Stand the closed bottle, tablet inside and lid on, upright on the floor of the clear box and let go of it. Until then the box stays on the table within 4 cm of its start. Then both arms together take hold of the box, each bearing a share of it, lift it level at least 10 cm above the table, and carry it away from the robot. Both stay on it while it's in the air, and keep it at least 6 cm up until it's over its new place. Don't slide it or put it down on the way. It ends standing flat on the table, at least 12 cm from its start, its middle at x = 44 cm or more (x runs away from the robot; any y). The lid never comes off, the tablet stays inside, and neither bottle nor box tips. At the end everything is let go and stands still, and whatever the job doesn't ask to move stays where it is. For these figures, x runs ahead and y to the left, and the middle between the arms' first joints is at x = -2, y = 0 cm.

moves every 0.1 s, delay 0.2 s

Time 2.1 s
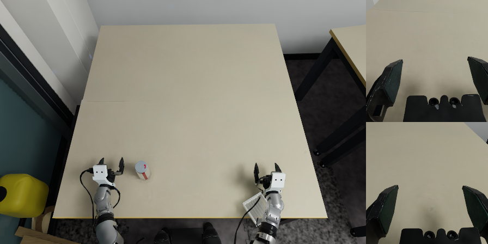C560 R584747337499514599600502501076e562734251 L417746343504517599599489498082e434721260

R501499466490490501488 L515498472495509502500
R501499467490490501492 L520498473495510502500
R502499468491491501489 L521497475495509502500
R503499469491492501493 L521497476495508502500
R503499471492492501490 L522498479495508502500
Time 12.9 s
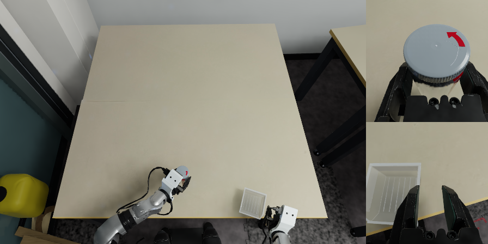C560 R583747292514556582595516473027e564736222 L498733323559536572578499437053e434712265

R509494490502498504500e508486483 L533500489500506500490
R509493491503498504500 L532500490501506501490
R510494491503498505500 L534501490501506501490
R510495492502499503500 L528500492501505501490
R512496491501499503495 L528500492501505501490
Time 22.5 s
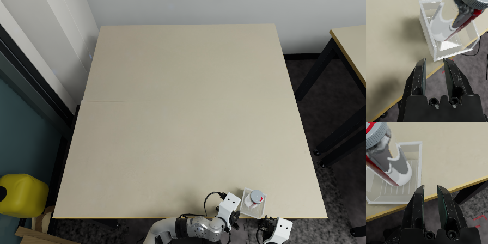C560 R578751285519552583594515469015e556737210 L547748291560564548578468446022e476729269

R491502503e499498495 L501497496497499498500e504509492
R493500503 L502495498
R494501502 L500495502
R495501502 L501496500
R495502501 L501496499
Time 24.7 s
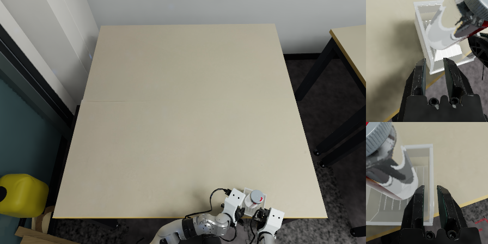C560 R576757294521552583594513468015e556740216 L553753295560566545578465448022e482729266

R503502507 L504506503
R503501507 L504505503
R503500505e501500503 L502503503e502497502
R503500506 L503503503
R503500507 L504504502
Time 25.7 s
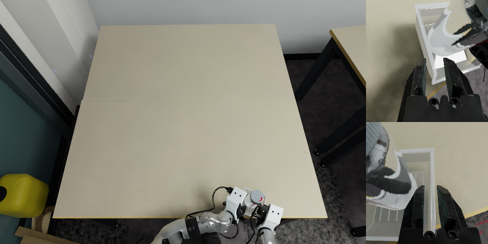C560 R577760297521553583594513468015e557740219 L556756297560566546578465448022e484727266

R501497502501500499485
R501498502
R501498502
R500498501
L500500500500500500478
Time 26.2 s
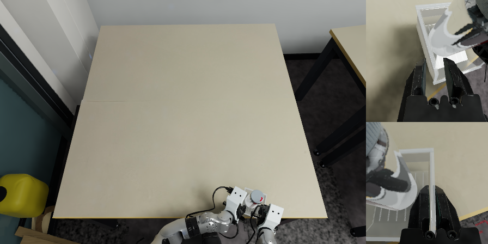C560 R578760297521552583594512468005e557740219 L556756297560566546578466448022e484727266

L500500500500500500478
L500500499500500499491
L501500499500500500491
L500500499500500500491
hold
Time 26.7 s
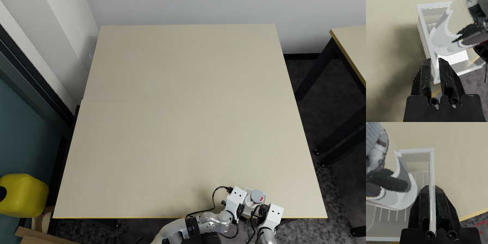C560 R578759297521552583594512468005e557740219 L555756297560565546578466448009e484727266

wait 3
R500496500 L501495499
R500491500 L501491499
R501481501 L501481500
R501474503500498500496 L501473500500498500492
R501467507500494500496 L501467502500494500492
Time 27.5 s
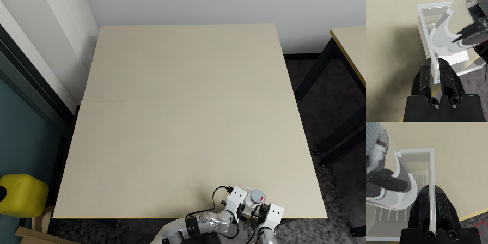C560 R578757298522552583594512468005e558740220 L555754298559565547579466448009e485726267

R502465511499490500496 L502464503499490499492
R502463514499488501496 L503461504499488499492
R502463515499487502496 L504461505499487500492
R502467513499488503496 L504464504498488500492
R501470512498489503496e526467511 L504468503498489499492e519483492
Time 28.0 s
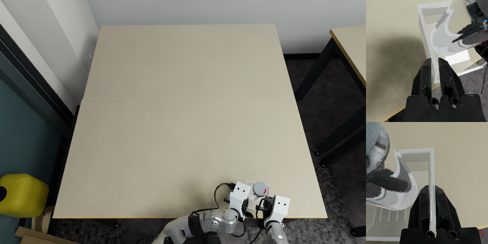C560 R578741303511550586598510481005e567735229 L556739300553564556585467459009e488721268

R500480508498492503496e520471503 L503477502498492499492e515489492
R500484508500494503496 L503482502499494499492
R500493505501497504496 L502490502
R501497503 L502494500
L502497499
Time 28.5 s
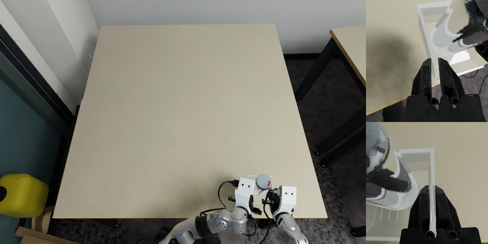C560 R578730307499552585599511495005e576724234 L557728301544566561590467471009e495714266

L502497499
R501499501 L503497499
R502499501 L503497499
R501499500 L502498499
L502498499
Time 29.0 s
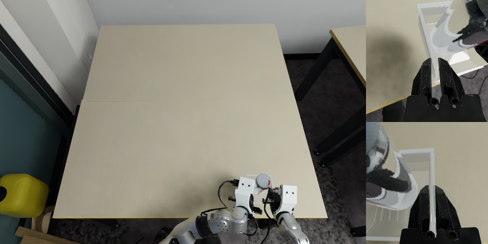C560 R578730308497552586599512496005e576723234 L557728302543566561590467473009e495714266

L502499499
L502499499
L502499499
hold
hold
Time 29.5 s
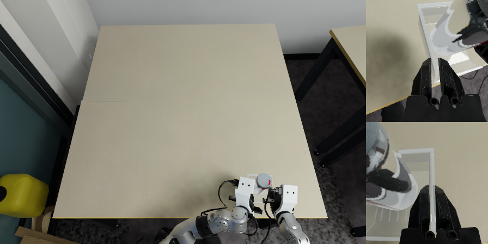C560 R578730308497551586599513495005e576723235 L557727302544566561590466473009e495714266

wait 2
R496500503 L497500502
R492500507 L493500505
R484501513 L485500512
R478503517e499499514 L479501516
R472504522499498500496e498498518 L473502520
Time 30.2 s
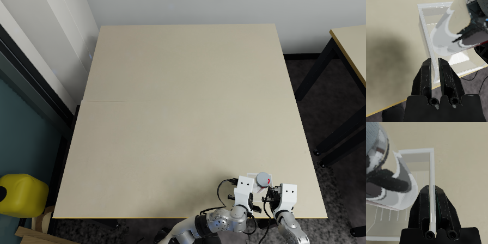C560 R577729309498551586599513495005e576723237 L556727303544565562590466472009e494714267

R468503525 L470502523499499500492
R473504521 L474501519
R474505521 L474501519
R472504523499498500496 L472501521498499500492e486506506
R471504524 L472501522e487505505
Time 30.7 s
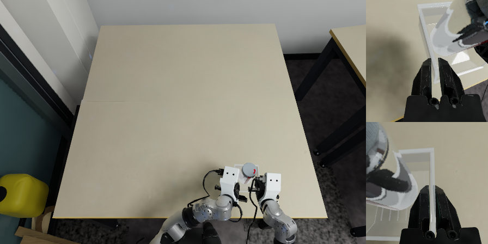C560 R566729319497551586599512497005e573724246 L544727312543564563590466473009e486717271

R471503524 L472501523
R469502526499499500496 L470500525500500500492
R473503523 L474500521
R472504523 L473502521498499500492
R471503525500498499496 L472501522
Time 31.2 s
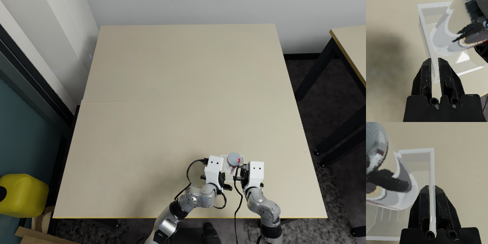C560 R553729329495551586599512499005e567725257 L532727322542565564591466475009e479717274

R476502521 L478500518
R475501521 L477500519
R472500523 L474499521499499499492e489492505
R477499518 L480497516e493495503
R478500518500499499496 L480498517
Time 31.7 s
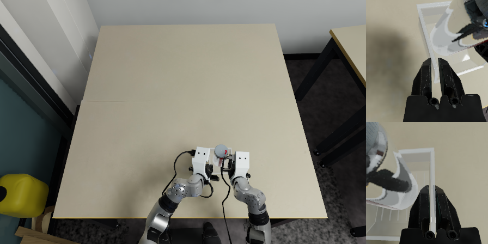C560 R543731337493553585599512500005e560724265 L522728329541566563591467476009e472716276

R475498522 L477497519
R470501525501498499496 L474499522
R472505524 L474503522499499500492
R476511521 L478510518
R478515519 L481514516
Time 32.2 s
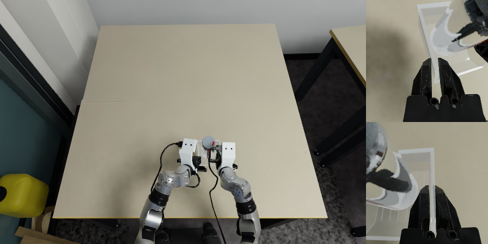C560 R532731345492553584599513501005e552720272 L511728338540566564592466478009e467712278

R484518514 L486517512
R489520511502499498496 L490519509
R494519507503499498496 L495519505
R496521505502499498496 L498521503
R498520503502500498496 L499519501
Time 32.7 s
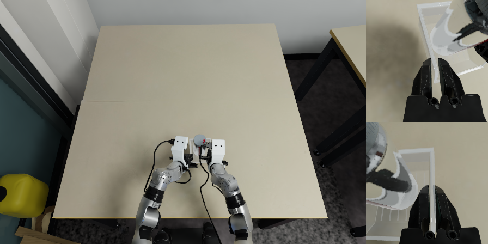C560 R523740352491554584599513502005e545720275 L503738344538567563592467479009e465711278

R498518503502500498496 L499518501
R499517502503500498496 L500517501
R499515503503500498496 L501516502
R499514503503499497496 L500515501
R499512503503499497496 L499513501
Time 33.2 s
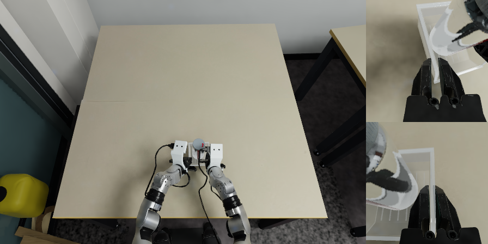C560 R523750352490555583599514503005e544723273 L502747344539567563592467479009e464715277

R499507502503499498496 L500507501
R499505502502500498496 L500506501
R499505502502500497496 L500505501
R499505502502500497496 L499506501
R499503502502500497496 L500504501
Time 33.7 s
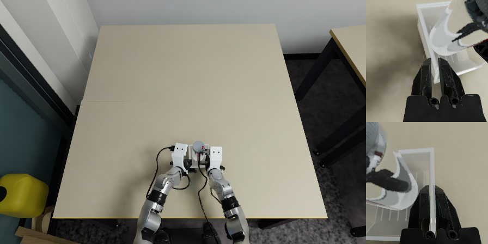C560 R523757352490554584599514503005e543725272 L502754344539567563592467479009e465717276

R499504502502499497496 L500504501
R499504502502499498496 L500505501
R499503502502499498496 L500504501
R498501501502500497496 L499502500
R498500500501499497496
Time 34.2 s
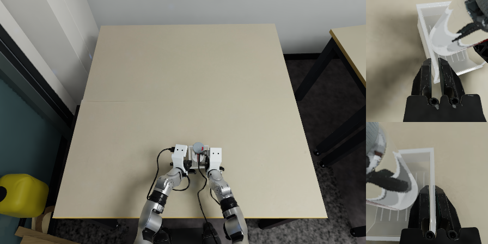C560 R523759352490554584599514503005e542726272 L502756344539567563592467479009e466718276

R498500500501499497496
R498500500501499497496
R498500500501499497496
R498500500501499497496
R498500500501499497496
R498500500
hold
R498500500
R498500500
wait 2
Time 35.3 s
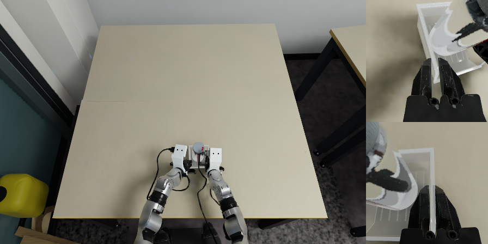C560 R523760352490553584599515502005e541726272 L502757344539566564592466479009e466718276

L501500500499500499514
L501500500499500499513
R498500500 L499501500500499500510
R497500500 L495500503501497501500
R496500500 L496499504
R497500499 L496499504
R498500499 L496499503
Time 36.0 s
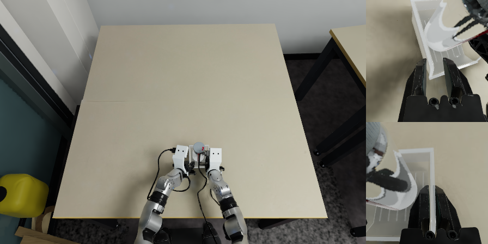C560 R523760353491552585599513502005e541726272 L504757343542567562591464477021e466718276

R497500499499499500514 L497499502
R499500500499500500514 L498499502
R500499501500500501510 L498500501
R501496502
R500495503
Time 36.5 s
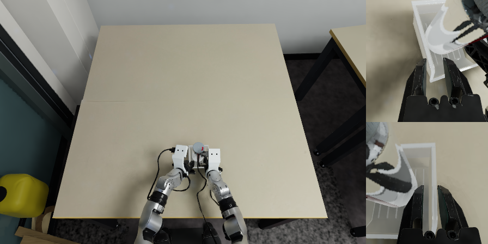C560 R523761352491554584599511503017e541726272 L503757344541566563591465478021e466718276

R500495502
R500496502
R500493501 L498497498
R501490500 L498493496
R500485498 L497487494
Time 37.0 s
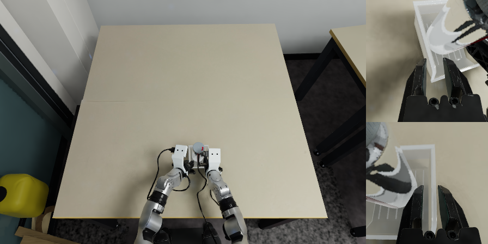C560 R523760352491553584599512503017e541726272 L503757344540566563591465479021e466718276

R499484496 L499484491
R499481493 L497481488
R499480490 L496479486
R500481483 L493476483
R500483477 L492476480
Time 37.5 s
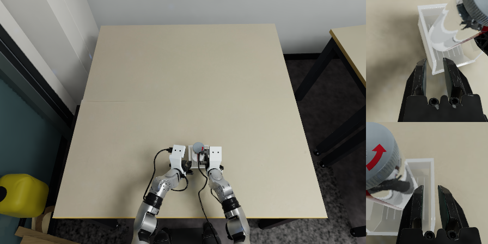C560 R523753351491552585599511503017e544726271 L500751341539567564592467479021e461720275

R500488480 L495482483
R499491487 L498486488
R500495491 L499492492
R501498494 L499496495
R501500496 L500499497
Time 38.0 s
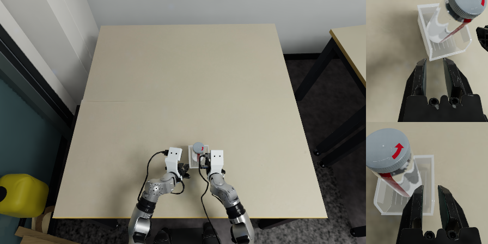C560 R523746345491552585599511504017e548728269 L497743336539566564592466478021e456723273

R501502498 L500500498
R501503499
R502503499
R502503499
R502503499
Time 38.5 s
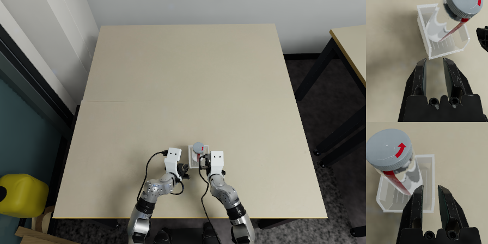C560 R523745344491552585599511504017e548728268 L497742335540566564591466478021e456723272

R501502499
hold
hold
hold
hold
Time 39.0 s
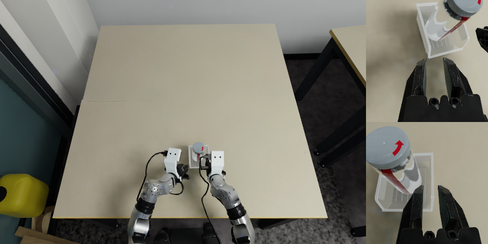C560 R524746344491552585599512504017e548729268 L497742335540566563591465478021e455723272

hold
hold
hold
hold
hold
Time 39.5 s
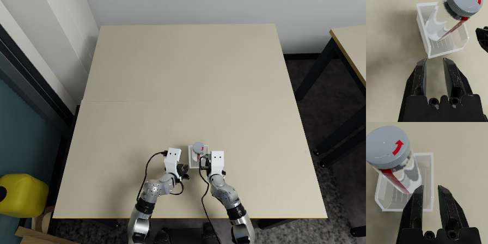C560 R523746344491553585599512504017e548729268 L497742335540566563591465478021e455723272

hold
hold
hold
hold
